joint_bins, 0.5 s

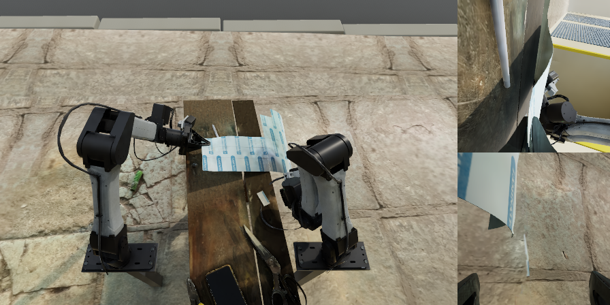R joints 30 124 6 69 34 3, 257 -268 -65, 74 -21 -63, 7 -92 39, 80. L joints -12 125 67 -2 72 -40, 372 69 48, -4 -96 -27, 15 -28 95, 3. Camera -180 -7 873, 53 0 -85, -1 -100 0

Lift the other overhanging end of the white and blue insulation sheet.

111 130 151 116 118 113 209 128 128 128 128 128 128 0
